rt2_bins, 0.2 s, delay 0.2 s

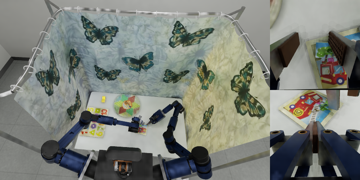R 408 -164 22, -38 67 -64, 87 49 0, 0. L 423 -75 29, 34 -10 -93, -40 -92 -5, 47. Camera -146 -44 1390, 57 2 -82, 6 -100 2

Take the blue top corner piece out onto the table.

0 128 128 128 128 128 128 255 129 126 128 128 128 118 99
